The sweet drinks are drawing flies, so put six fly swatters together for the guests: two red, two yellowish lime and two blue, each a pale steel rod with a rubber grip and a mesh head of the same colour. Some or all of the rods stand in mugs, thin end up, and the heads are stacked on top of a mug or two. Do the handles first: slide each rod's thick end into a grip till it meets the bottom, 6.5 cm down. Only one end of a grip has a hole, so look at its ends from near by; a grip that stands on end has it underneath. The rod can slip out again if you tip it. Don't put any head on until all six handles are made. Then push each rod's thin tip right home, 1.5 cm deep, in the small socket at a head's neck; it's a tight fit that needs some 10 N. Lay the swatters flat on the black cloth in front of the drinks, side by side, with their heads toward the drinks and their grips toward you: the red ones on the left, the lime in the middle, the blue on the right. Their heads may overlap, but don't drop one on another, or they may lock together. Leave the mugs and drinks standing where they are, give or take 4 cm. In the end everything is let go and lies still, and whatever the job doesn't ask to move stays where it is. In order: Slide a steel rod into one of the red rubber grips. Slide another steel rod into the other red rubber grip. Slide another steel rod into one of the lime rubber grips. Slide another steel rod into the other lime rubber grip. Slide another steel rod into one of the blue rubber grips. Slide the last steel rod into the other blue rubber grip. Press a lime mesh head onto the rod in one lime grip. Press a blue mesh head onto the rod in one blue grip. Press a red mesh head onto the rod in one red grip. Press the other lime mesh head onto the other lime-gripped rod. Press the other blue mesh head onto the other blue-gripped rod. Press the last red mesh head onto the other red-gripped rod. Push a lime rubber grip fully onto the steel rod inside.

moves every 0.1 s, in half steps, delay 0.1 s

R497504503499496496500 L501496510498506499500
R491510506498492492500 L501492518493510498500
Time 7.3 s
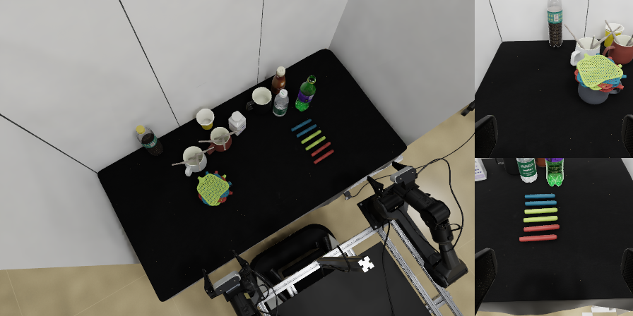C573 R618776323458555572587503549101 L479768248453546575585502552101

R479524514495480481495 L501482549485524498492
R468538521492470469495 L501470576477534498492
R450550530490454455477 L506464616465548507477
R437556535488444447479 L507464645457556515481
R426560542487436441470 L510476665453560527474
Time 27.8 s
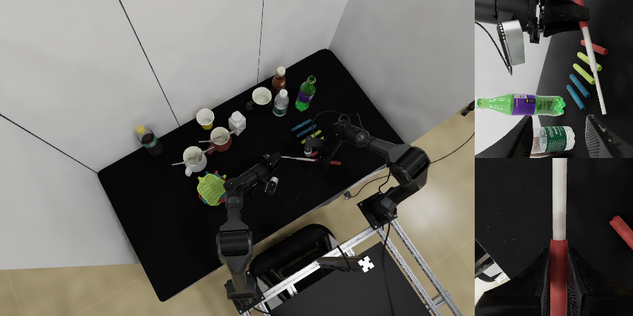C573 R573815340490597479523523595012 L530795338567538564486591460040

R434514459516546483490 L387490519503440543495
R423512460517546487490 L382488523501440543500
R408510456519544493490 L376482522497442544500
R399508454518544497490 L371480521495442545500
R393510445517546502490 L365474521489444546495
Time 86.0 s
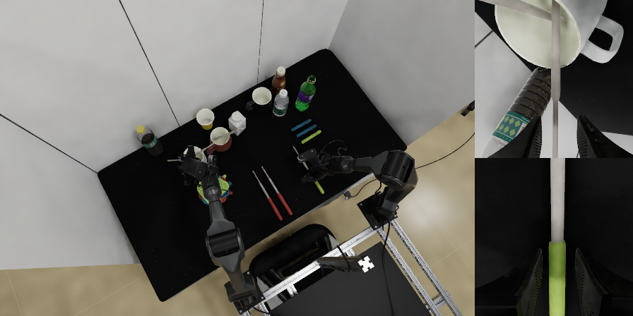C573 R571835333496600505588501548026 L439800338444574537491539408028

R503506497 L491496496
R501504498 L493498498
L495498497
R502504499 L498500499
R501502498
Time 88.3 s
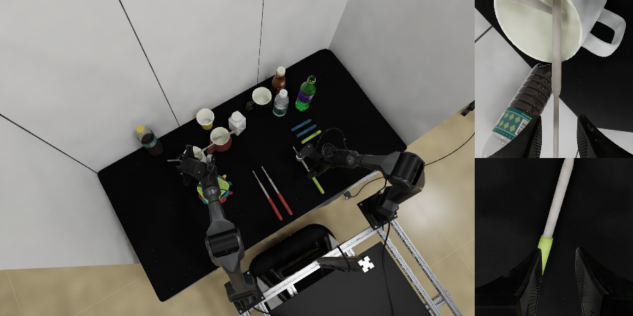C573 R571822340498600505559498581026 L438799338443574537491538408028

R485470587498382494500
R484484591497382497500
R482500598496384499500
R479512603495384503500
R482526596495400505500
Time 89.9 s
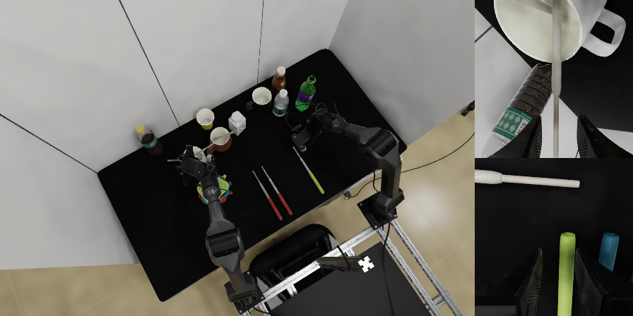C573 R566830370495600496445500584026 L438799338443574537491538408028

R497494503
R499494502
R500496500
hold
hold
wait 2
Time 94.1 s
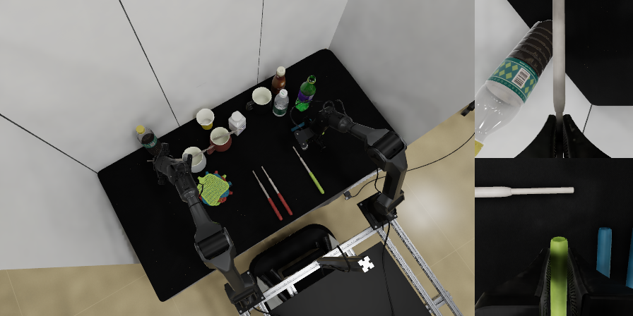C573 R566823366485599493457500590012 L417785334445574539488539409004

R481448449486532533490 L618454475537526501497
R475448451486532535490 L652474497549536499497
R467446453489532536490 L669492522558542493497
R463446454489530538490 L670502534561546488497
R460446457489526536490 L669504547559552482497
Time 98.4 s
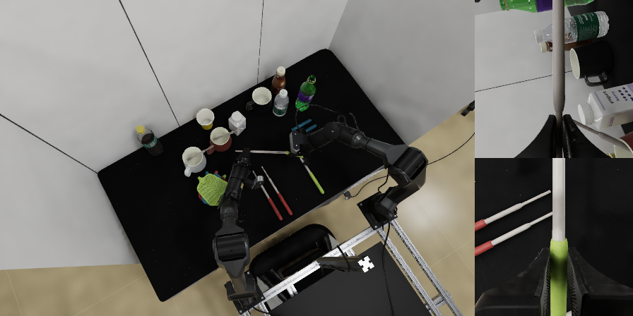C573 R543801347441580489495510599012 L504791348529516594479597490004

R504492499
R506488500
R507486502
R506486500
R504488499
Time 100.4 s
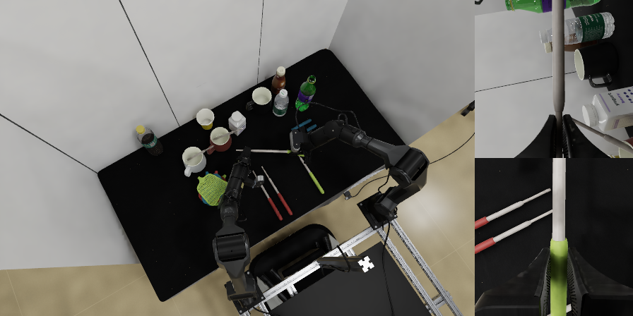C573 R544799347446584489494510599012 L504789348529514595481598492004

R490500501502498458490 L499510498
R489500499503498456490 L501510498
R487502497503498462490 L501510498
R486504495503498470490 L503508497
R486506495502498483490 L503506497
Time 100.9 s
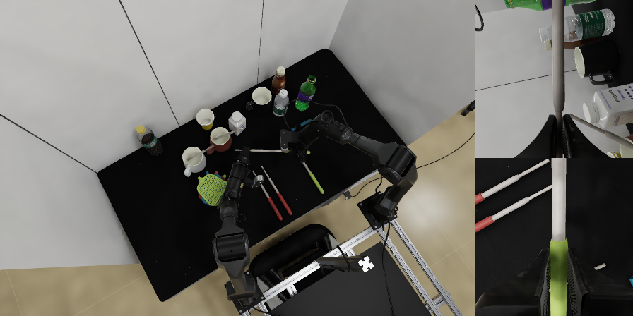C573 R543798348472595489495510599012 L503790348528514595479597491004

R489504497500498494490 L503506497
R489502497 L504504499
R489502497
R489502497
R489502497
R489502499
R489502499
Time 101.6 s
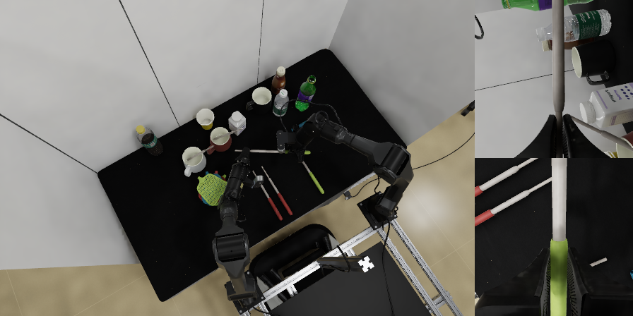C573 R543799347476596489495511599012 L503791348528515595479597490004

R492500500
R494500500
R496500501
R496500501
hold
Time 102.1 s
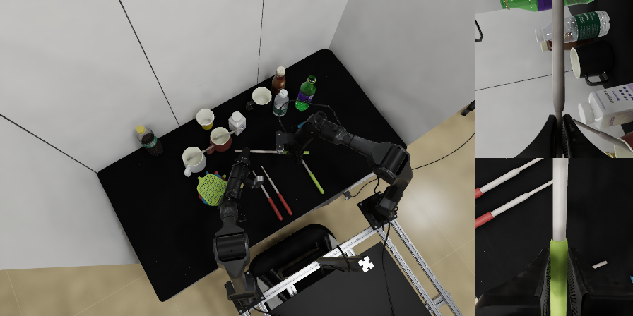C573 R542799347476596489495510599012 L504791348528516595480597490004

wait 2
R494498502500500500509 L506498500500500500509
R487494499 L515500500
R481494499 L521502501
R479496499 L521502501
R482498496 L521502501
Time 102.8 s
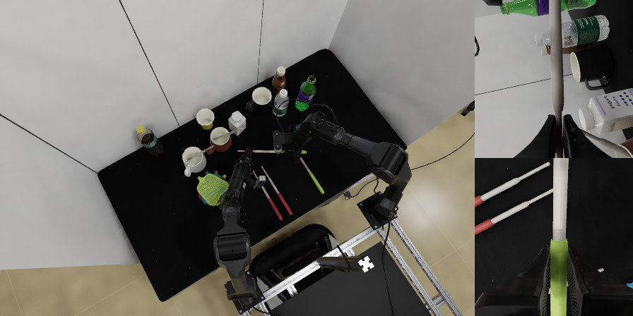C573 R538798347473596490494509599013 L507791348529516594479597490005

R484498496498502494500 L521504501
R488498495498502494500 L516502500
R491500496498500494500 L513502501
R501502498498500494500 L504500499
R508504498 L500498500
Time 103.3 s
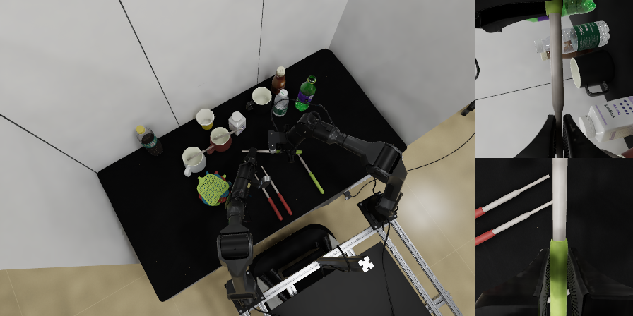C573 R534797347474596490494509599013 L510792348528516595479597490005

R507502496
R508502498
R508502498
R508502498
R507502496
R507502496
R507502496
R506502498
R506502498
R504502499
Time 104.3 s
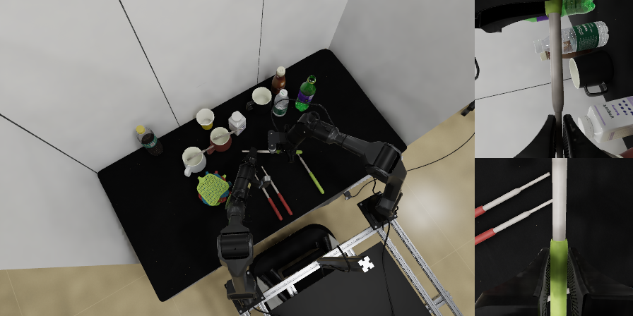C573 R535797347475596489495510599013 L510793348528517594479597489005

hold
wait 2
R502500499500500500490 L498498501502498499537
L498498501502498499537
L498496501502500499524
L497492503503498497505
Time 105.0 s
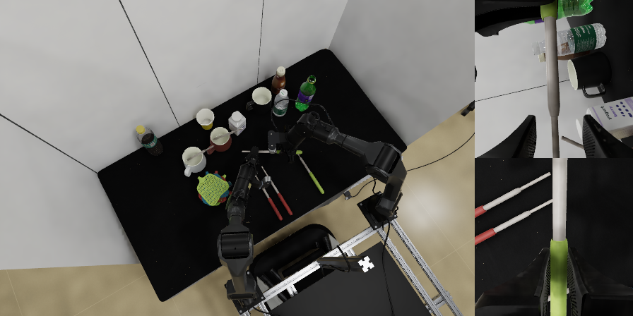C573 R535797347475596489495510599012 L511793348529517594478597489041

L495492503
L495492503
L497492503
R504504507 L494492491
R506506515 L489492482
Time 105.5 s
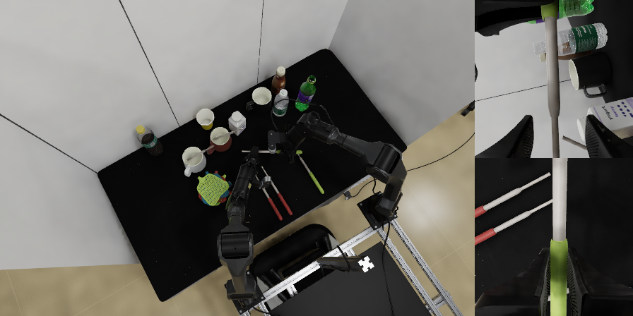C573 R535797347475596489495510599012 L511793348529516594479597490041

R519518516500504494490 L482490453499500502500
R529530515499510488490 L472482431498500507500
R545552499500522477490 L472482441489502530500
R558566483501534471490 L475488461479506553500
R562570467505546472490 L479502485469508570495
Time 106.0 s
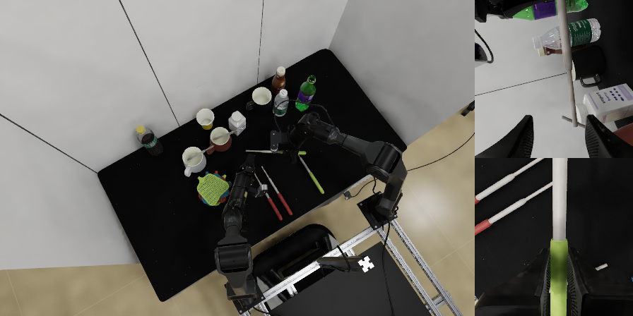C573 R540802347482598490502511599012 L506790339527521594473595487041

R557564456510550477490 L477512498462506578495
R545554451512552484490 L480512509462506582494
R535550452512554491490 L481510513460504583500
R527548452510554497490 L480510518461502587495
R520548449509556502490 L476508521464498590500
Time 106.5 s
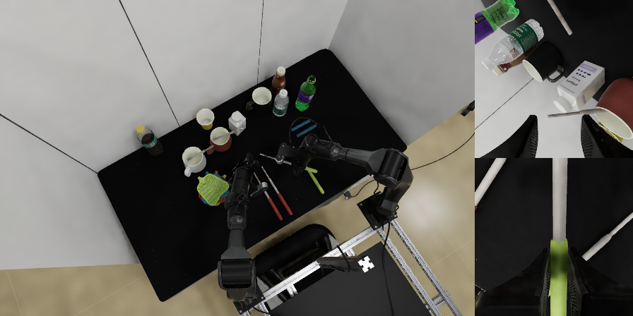C573 R553815336497600499541502591012 L503792341509556583426559468033

R517554448505556505490 L477512529467494593495
R517558448504556507490 L478516535468492597500
R519560454502548506490 L480516542475490602500
R519560460501542504490 L481514546480490605500
R510554477501526502490 L481518553486492605500
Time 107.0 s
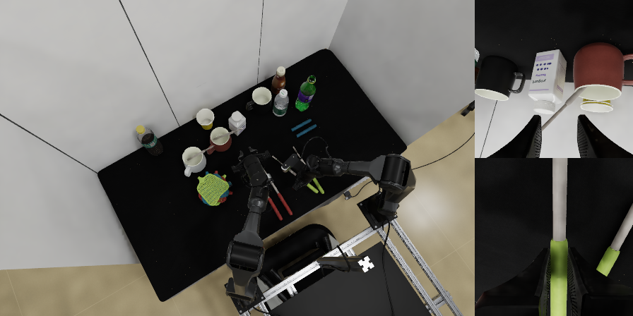C573 R558826325496600503571501571012 L502797349469564570408499460028

R503552489501514502490 L479520555490492604500
R501546496 L468522558496494586500
R499540498 L457522557497496569500
R500530500 L456510547499498544500
R500524500 L459498533501498527500
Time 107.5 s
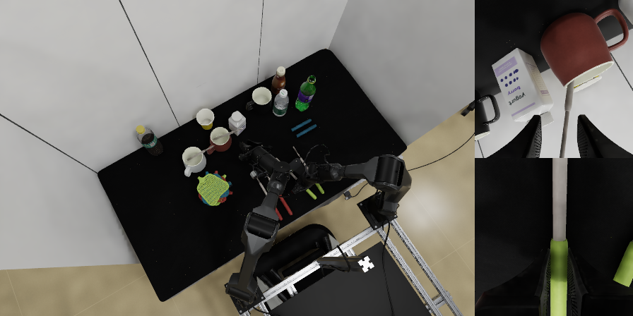C573 R559833324495600503575501566012 L499806359441546566420455460028

R500518500 L470486518502498516500
R502514499 L477480508503498512500
R502512499499500498515 L486480504503498510500
R502510499499500498515 L488482503503498510500
R502510499499500498512 L488482503503498510500
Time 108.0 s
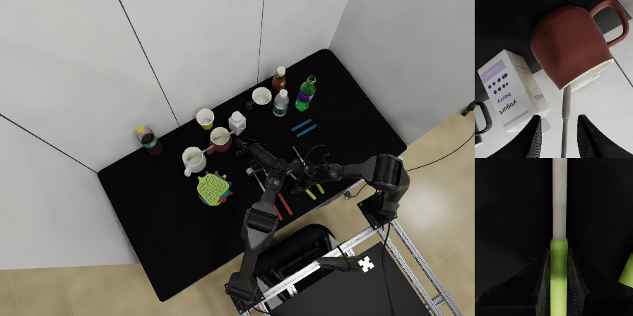C573 R558834324495600503575502566025 L495807362438543566423451460028

R502510499 L488482503503498510500
R502510499 L490484501500498508500
R500506500 L492490500500498506500
L494494500
hold
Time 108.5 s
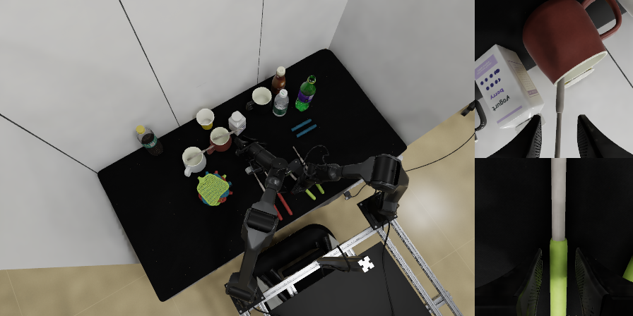C573 R559835324496600503575501566026 L494805363436541566425448459028

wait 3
R500492500
R502480499
R514456507501494498500
R527432516501488498500
R544426557507458494500
R555432593510430489500
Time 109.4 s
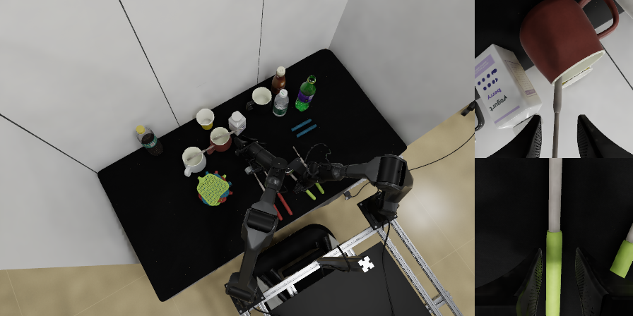C573 R561828326496600504570500571026 L494805363436540565425448459028

R536444629512408484500
R508448649514396482500
R484456659511392480500
R478466661508394477500
R480486654500394475500
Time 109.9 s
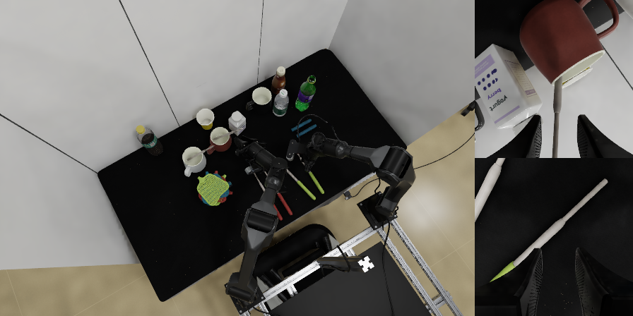C573 R562821356501599511510489599026 L494805363436540565425448459028

R486500646493394475500
R499522608487408481500
R509538574482424486500
R509536535486456493500
R503528512491478498500
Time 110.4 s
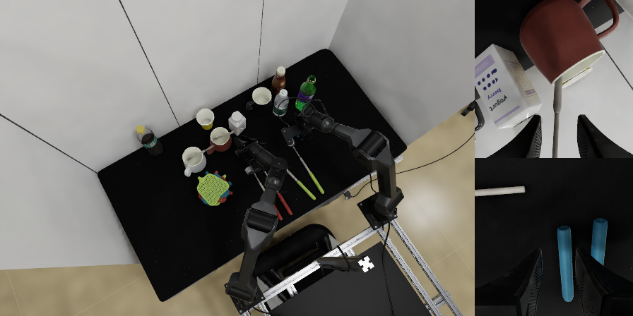C573 R561828378508599507451498587026 L494805363436540565425448459028

R500508500496494501500
R494496500
R496490499
R496488499
R496488499
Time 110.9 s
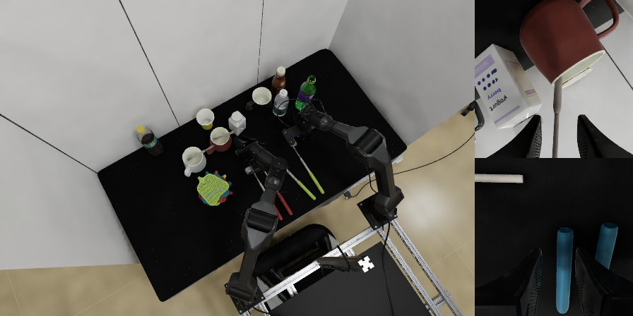C573 R562831378509599506449500586026 L494805363436540565425448459028

R496488499
R496488499
R496490501
R497490503
R499490502
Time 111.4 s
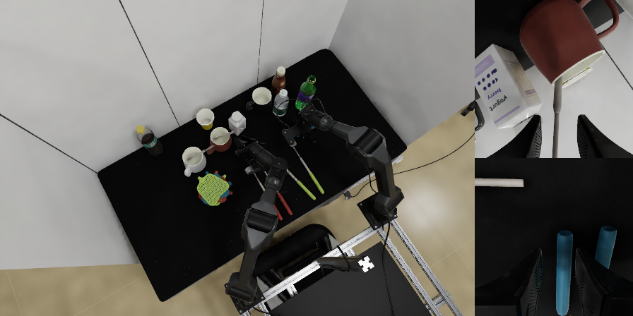C573 R561831378508600505449499586026 L494805363436540565425448459028

R501492502
R502496499
hold
hold
hold
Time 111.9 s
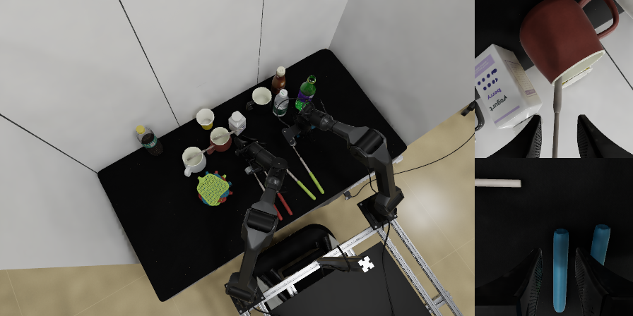C573 R561830378507600506449498586026 L494805363436540565425448459028

R502504501 L494506508501500504500
R503510503 L486510516502500508500
R503516505499502498500 L473518530503500510500
R502522506 L462520537503500510500
R502526506 L462518537502500508500
R502528506 L467514533
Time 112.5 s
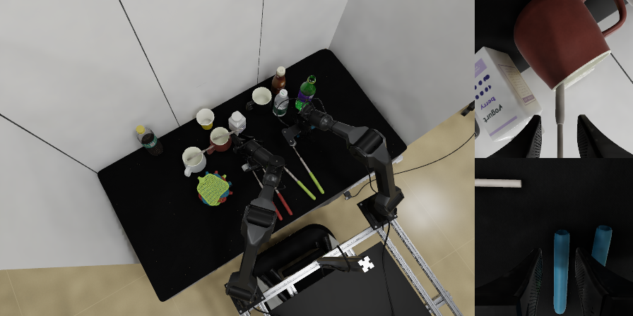C573 R561831378508600505449500586026 L488808368434536565428444458028

R500524506 L478512526
R500524506 L488510524
R502522506 L494508518
R502520506 L495506514
R502516506501502502494 L500504508500504500494
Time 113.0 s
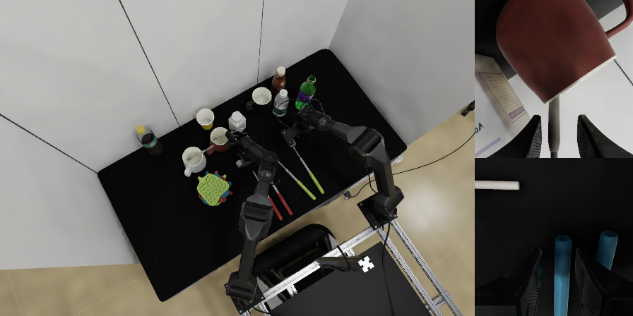C573 R561833378508600505449500586026 L484810371433536565429444458028

R503516503500502500494 L502504508500504500494
R502516501 L503502505
R502514501 L503504505
R502512501 L503502503
R502508501 L503502503
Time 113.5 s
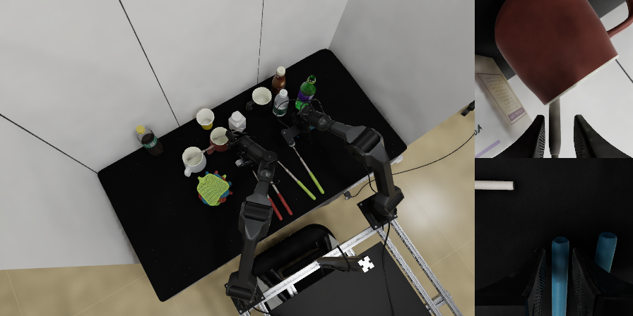C573 R561834379508600505449500586021 L484810372433535566429443458023

R502504499500502500479 L503502503500502500478
R502502499500502500479 L501502502500500500478
R501502498500500500488 L500502500500500500491
R501502498499500498488 L500500500500500500493
R501502498499500498488 L500500500500500500493
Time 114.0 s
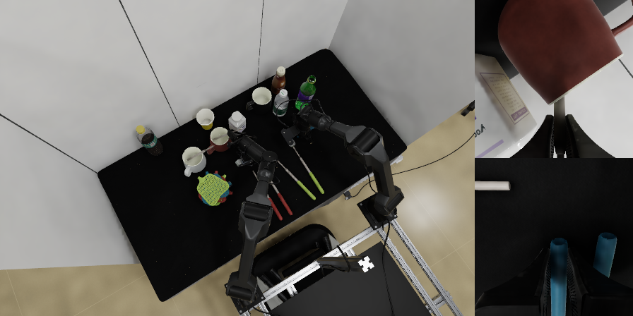C573 R561835379507600505450499587012 L484810372434535566428443459008

L500500500500500500493
R502498499 L506492498
R502496499 L514482496
R502490499 L528468495
R500484500 L540454494
R500472500 L549440491
